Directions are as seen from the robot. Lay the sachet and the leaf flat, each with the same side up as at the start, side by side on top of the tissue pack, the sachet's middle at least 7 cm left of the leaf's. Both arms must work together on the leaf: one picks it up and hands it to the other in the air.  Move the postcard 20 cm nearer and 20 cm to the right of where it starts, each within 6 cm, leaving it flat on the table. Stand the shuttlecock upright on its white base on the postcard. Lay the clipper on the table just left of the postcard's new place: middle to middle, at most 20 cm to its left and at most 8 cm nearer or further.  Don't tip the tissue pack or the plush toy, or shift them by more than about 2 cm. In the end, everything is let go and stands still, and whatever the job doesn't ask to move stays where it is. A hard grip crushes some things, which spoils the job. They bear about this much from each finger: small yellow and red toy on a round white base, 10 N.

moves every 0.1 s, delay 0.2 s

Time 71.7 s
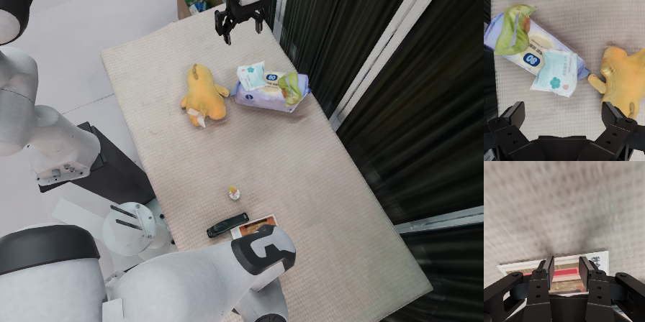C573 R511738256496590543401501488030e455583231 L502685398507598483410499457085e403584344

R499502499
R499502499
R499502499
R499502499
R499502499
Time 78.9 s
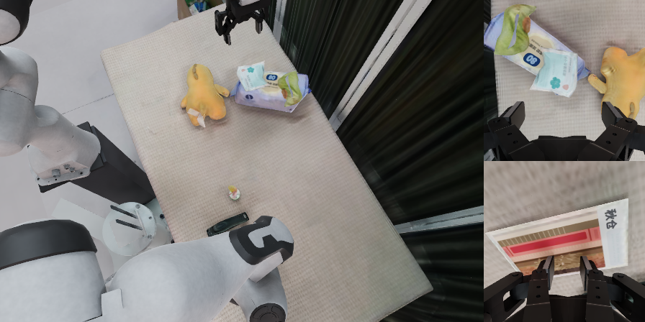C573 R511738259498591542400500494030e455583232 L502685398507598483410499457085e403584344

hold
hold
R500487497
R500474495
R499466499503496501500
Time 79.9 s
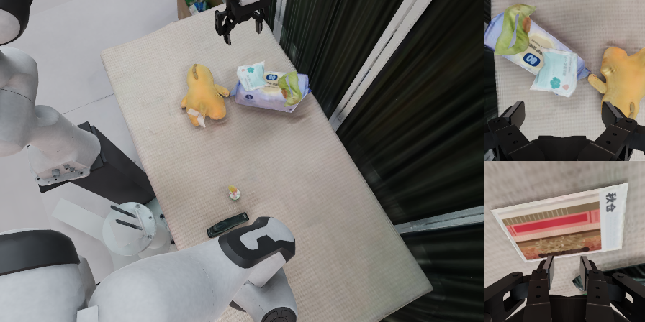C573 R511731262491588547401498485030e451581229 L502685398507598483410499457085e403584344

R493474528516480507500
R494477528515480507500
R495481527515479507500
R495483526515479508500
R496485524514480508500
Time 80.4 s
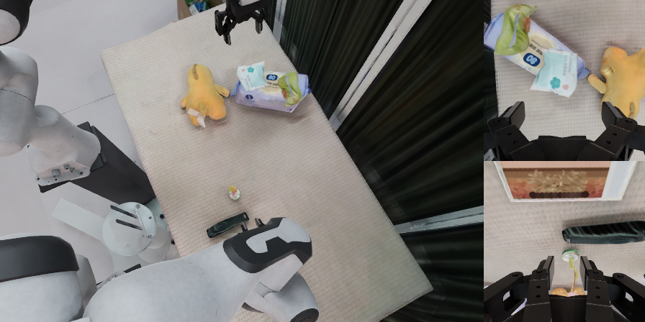C573 R507721275472574561407495464030e451581228 L502685398507598483410499457085e403584344

R497487520512482507500
R497489515510484506500
R498491507506488504500
R498491504504489503500
R498490502504490503500
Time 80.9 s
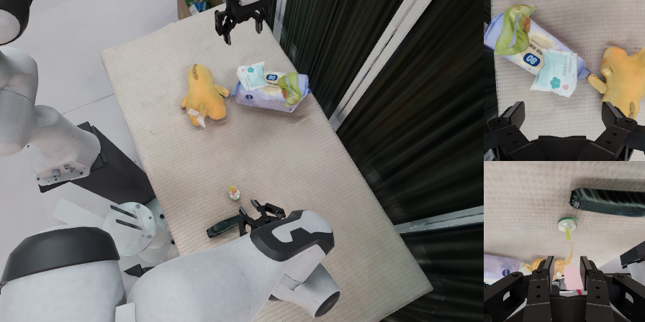C573 R505717286454560566417497445030e460585231 L502685398507598483410499457085e403584344

R497489502504491503500
R498489502503491503500
R498490501503491503500
R498490501503491503500
R498490500503492502500
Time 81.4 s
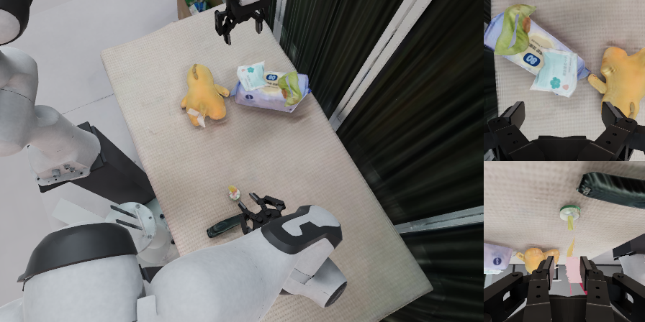C573 R504716290447554566421499438030e464588232 L502685398507598483410499457085e403584344

R498492497501493502500
R499493494500494501500
R499494493499495501500
R499493492499496501500
R499493492498496501500
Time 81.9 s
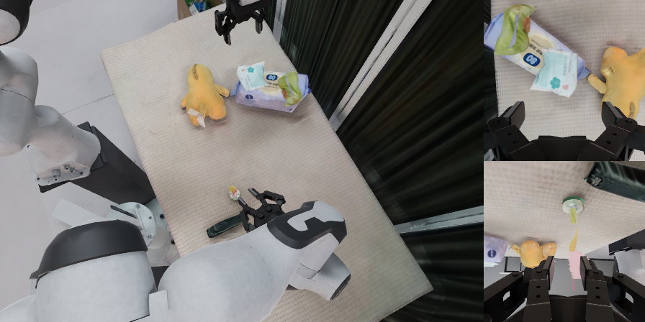C573 R504715292444550565424500435030e466589233 L502685398507598483410499457085e403584344

R499493491498496501500
R500494493498498501500
R500495495
R499496497
R499497499
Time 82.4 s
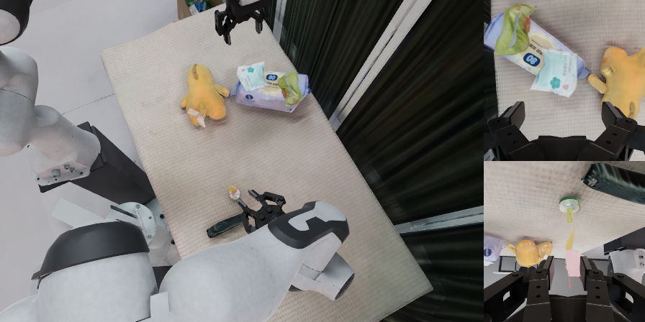C573 R504714291441550563427500432030e466589232 L502685398507598483410499457085e403584344

R499497499
R499497500
R499498500
R499498500
R498499500
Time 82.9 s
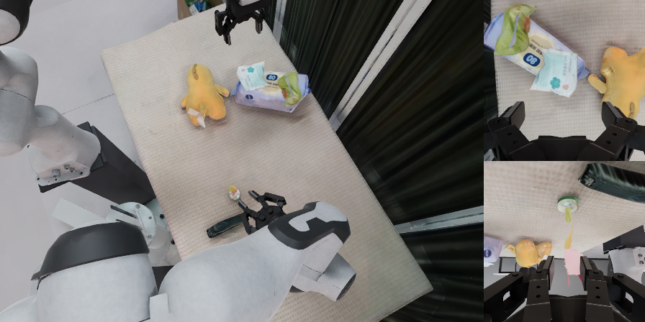C573 R504713290441550563426498432030e466589232 L502685398507598483410499457085e403584344

R498500500
R497501500
R497501500
R497501500
R497501500
hold
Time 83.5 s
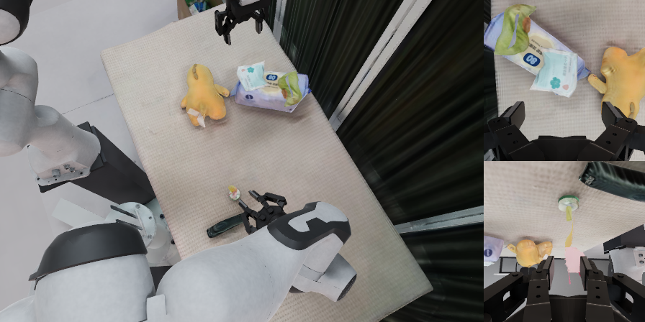C573 R504713290441551563426498432030e466589232 L502685398507598483410499457085e403584344

hold
hold
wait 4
R495505505500501499500
R490509510500503499500
R485512516501503500500
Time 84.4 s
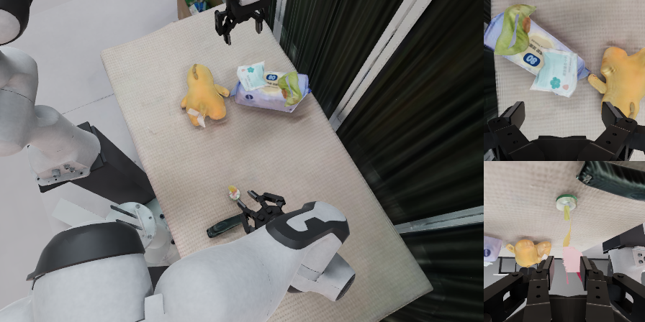C573 R503713290441551563426498432030e465589232 L502685398507598483410499457085e403584344

R482513521502504500500
R483513525502504500500
R484513526502503499500
R486513525503503499500
R489512524503502499500
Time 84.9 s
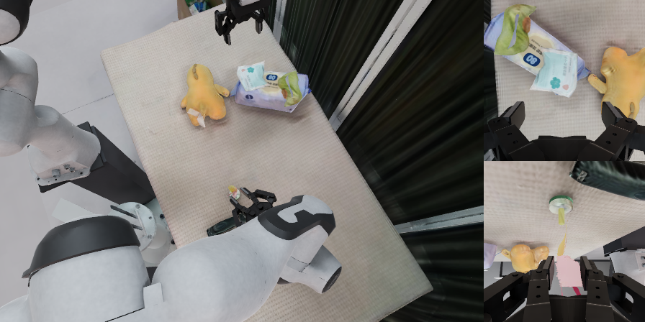C573 R497717294441552562426496433030e465589234 L502685398507598483410499457085e403584344

R493510518503502499500
R497509515503502500500
R499509514503503500500
R501507512504503500500
R502507511503503500500
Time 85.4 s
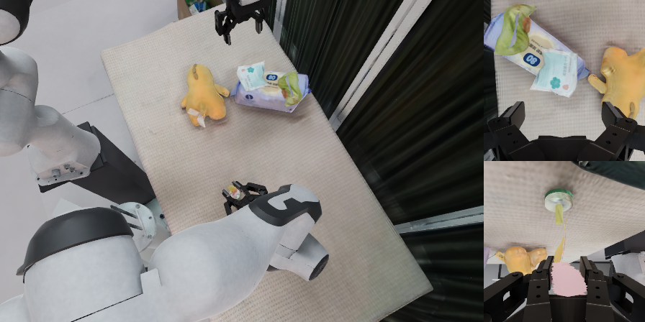C573 R492720299442553562426497433030e464589236 L502685398507598483410499457085e403584344

R502507510503503500500
R503506510503503500500
R503506510503502500500
R503505510503502500500
R503506508503502500479
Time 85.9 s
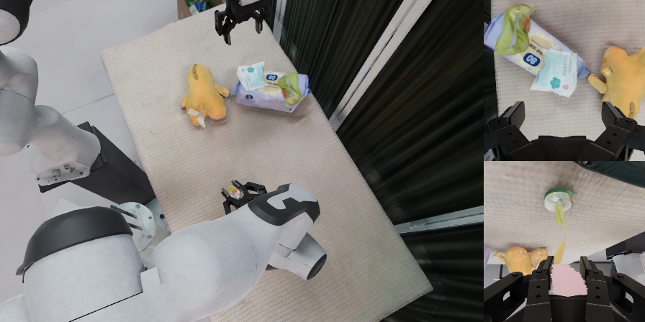C573 R492720300442552563425497434030e464589236 L502685398507598483410499457085e403584344

R503505505502501500479
R503503502501501500479
R504500501501500500493
R504499500
R503499500
